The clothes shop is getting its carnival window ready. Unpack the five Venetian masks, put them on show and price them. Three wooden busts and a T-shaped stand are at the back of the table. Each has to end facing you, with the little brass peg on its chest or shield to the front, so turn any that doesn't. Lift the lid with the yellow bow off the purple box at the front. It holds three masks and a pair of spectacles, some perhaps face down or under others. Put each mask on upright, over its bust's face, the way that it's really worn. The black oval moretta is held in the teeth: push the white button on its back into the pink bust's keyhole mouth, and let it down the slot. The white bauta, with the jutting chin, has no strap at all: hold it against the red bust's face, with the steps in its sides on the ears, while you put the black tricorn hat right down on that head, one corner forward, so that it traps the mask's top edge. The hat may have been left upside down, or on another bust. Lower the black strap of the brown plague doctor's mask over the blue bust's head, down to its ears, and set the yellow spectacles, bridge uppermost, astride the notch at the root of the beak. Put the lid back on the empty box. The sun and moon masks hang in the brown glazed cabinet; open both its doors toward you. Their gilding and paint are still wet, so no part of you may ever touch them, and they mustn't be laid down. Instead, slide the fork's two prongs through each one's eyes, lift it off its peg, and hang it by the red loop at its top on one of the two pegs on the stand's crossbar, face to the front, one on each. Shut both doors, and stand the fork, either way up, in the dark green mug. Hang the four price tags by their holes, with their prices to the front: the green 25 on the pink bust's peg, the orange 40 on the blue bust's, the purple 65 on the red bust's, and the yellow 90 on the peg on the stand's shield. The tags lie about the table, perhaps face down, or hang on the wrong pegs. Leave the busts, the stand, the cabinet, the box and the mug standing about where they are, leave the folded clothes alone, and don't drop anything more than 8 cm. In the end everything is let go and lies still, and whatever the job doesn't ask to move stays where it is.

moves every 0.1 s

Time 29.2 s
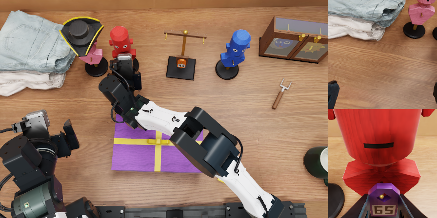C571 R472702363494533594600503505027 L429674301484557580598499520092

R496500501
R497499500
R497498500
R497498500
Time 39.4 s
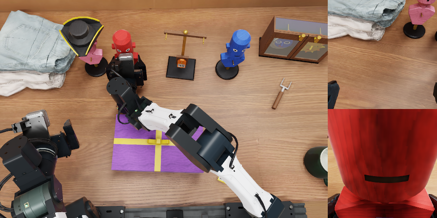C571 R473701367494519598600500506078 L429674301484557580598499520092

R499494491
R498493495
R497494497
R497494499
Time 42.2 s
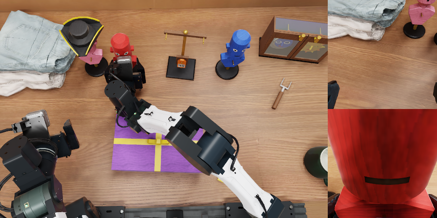C571 R471701364492520598600500508078 L429674301484557580598499520092

R503502503
R504502503
R505503503
R505504503500502499514
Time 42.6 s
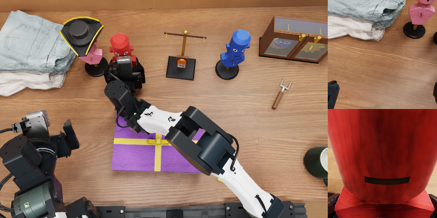C571 R471700364492519598600501508080 L429674301484557580598499520092

R505504503500502499513
R504508501498501497508
R502512500497500497500
R501512499497499497500
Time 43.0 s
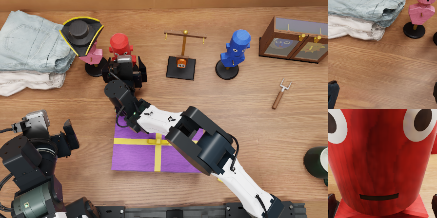C571 R472699365493517598600502506090 L429674301484557580598499520092

R501511499498499497500
R500509499
R500509499
R500509499
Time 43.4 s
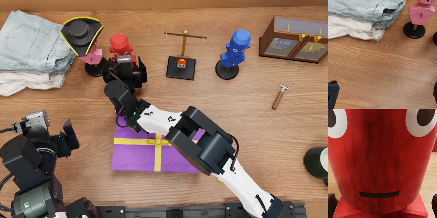C571 R472699365494518598600501506090 L429674301484557580598499520092

R499508499
R499508499
R500508499
R500507499
R500507499
R500507499
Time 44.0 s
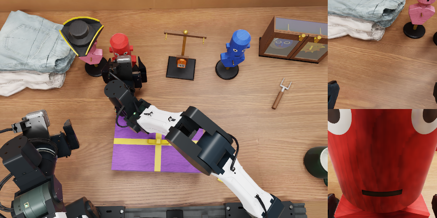C571 R471700364493518598600501507090 L429674301484557580598499520092

R501507499
R501505499
R501502499
hold
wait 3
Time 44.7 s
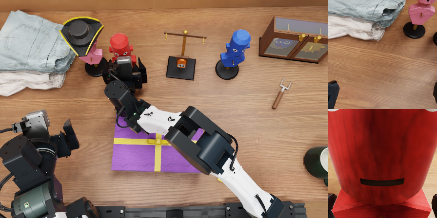C571 R471701364493519598600500507090 L429674301484557580598499520092

hold
hold
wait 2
R500490492501500502500
R500481484501500503500
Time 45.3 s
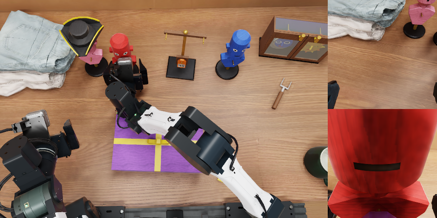C571 R472704363493521598600498508090 L429674301484557580598499520092

R502475479502501504500
R500463475504502506500
R500458471505502507500
R502459467504503507500
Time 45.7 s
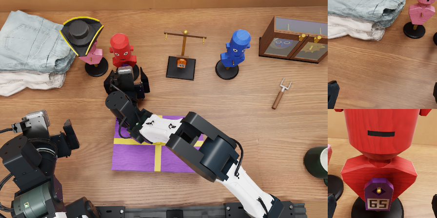C571 R473702354492522597600496509090 L429674301484557580598499520092

R509464473503504506500
R515468481503505506500
R529472492502508505500
R539475497501510505500
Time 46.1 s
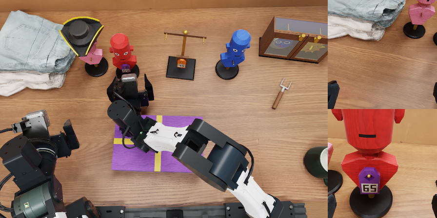C571 R478699347495523597600495507090 L429674301484557580598499520092

R538475500501510506500
R541476499502510507500
R544480497501510506500
R542482495501510506500
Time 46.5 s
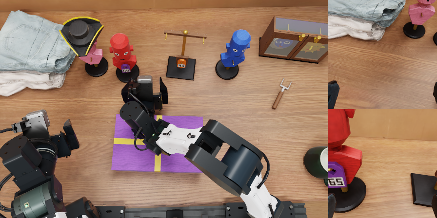C571 R491699345502526597600495500090 L429674301484557580598499520092

R542483496502510507500
R544486496502510507500
R543488496502510506500
R538487498503510507495
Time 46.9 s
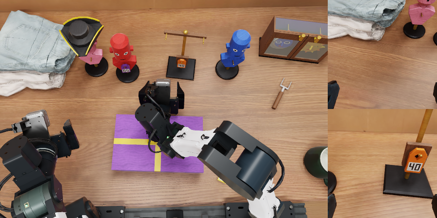C571 R504701343509529595600494492089 L429674301484557580598499520092

R534487498504509507495
R530489505504508507490
R526490511503507506490
R518489512503505506490
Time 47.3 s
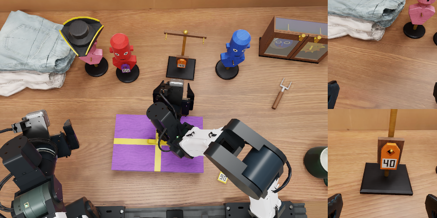C571 R514702343515529594599495485077 L429674301484557580598499520092

R510489513504503505490
R504490513504501505490
R502493513503501504491
R501497513501500502495
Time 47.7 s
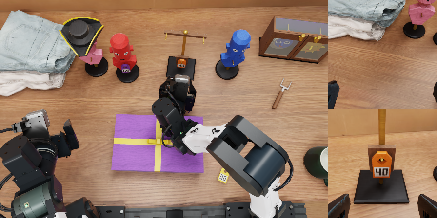C571 R516701346516527595599499483064 L429674301484557580598499520092

R499497513
R498494515502500502500
R497492516503500503500
R496490515503500503500
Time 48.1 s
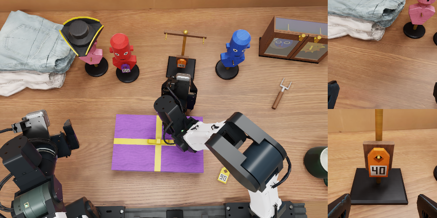C571 R518704348517529594599497483063 L429674301484557580598499520092

R495489512503500503500
R494489510503500503500
R495489509503500503500
R495489509503500503500
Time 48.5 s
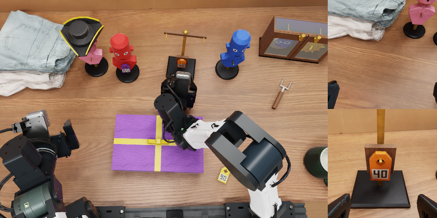C571 R518703349516529594599498484063 L429674301484557580598499520092

R497491507503500502500
R498494504
R499498502
hold
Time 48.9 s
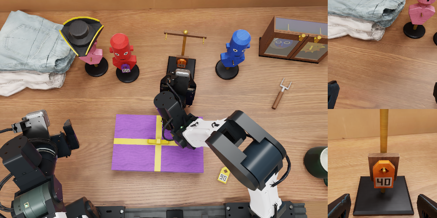C571 R517701351516527595599500484063 L429674301484557580598499520092

hold
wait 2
R501501505
R502502510
R502503514501499500500
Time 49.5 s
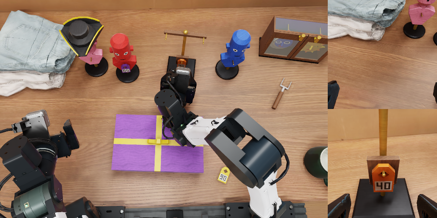C571 R517701353516526595599501483063 L429674301484557580598499520092

R502504515
R501505513
R500504511500498499500
R499502509
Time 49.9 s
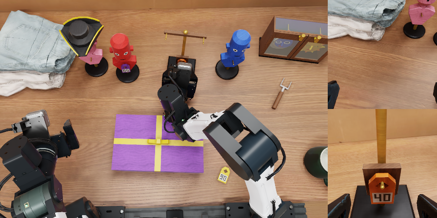C571 R518702358516525596599501484063 L429674301484557580598499520092

R499502506
R500502505
R500502506
R500502508501498500500
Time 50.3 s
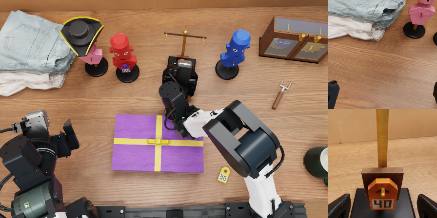C571 R519703360515524596599501484063 L429674301484557580598499520092

R500503507
R499503504
R498502501
R498500500
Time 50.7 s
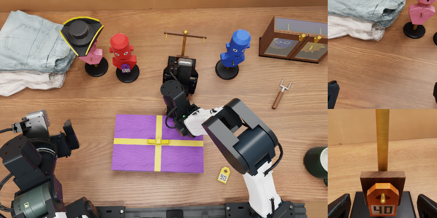C571 R519703362514524596599501485063 L429674301484557580598499520092

hold
R499501500500500500495
R499500500500500500495
R499500500500500500490
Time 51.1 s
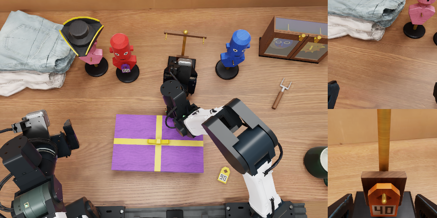C571 R519703362514524596599501486057 L429674301484557580598499520092

R500500500500500500490
R500500500500500500490
R500500499500500500490
R500500499500500500490
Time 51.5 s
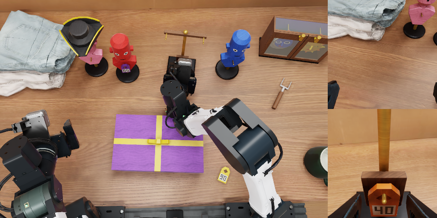C571 R519703362514524596599501486041 L429674301484557580598499520092

R500500500500500500490
R500500500500500500490
R500500499500500500490
R500500500500500500490
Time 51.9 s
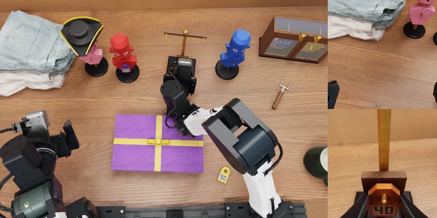C571 R519703362514524596599501486028 L429674301484557580598499520092

R500500499500500500490
R500500500500500500490
R500500500500500500495
R500500500500500500495
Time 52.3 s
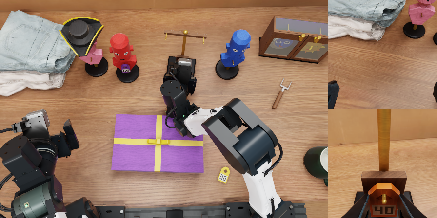C571 R519703362514524596599501486027 L429674301484557580598499520092

R500501499500500500495
R500501500500500500505
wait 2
R500496499500500501500
R499491499500500502500
R497490497
R494489496499499502500
R496489496
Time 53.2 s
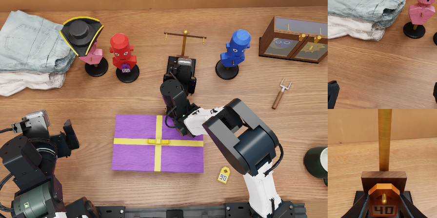C571 R519703362514525596599500486027 L429674301484557580598499520092

R497488496500500503500
R496488496500500503500
R496487496500500503500
R496487496500500503500
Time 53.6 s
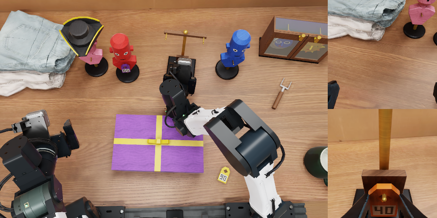C571 R519703361514527595599500486027 L429674301484557580598499520092

R497488496500500503500
R498488497
R499491498499500502500
R501493498
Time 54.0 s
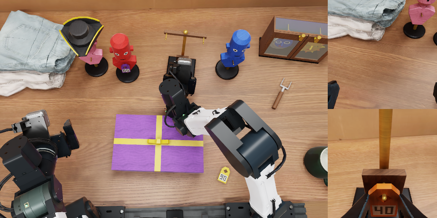C571 R519703361514528595599499486027 L429674301484557580598499520092

R500493498
R500493498
R500493498
R500493498
R500493498
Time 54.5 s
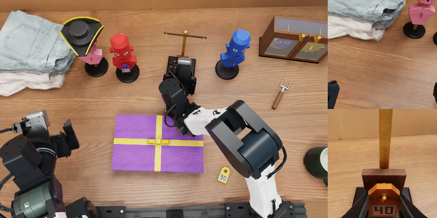C571 R518703361514529595599499486027 L429674301484557580598499520092

R501493498
R500494498
R501496499
R501500498
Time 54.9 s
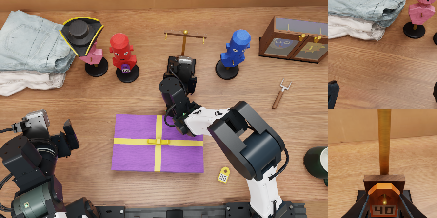C571 R518701361513528595599501486027 L429674301484557580598499520092

R501501498
R501501498
hold
hold
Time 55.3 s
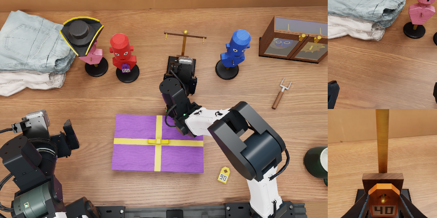C571 R519701360513529595599501486027 L429674301484557580598499520092

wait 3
R503502495500501498500
R506503491500503497500
R504502488501503497500
R503502487501503498500
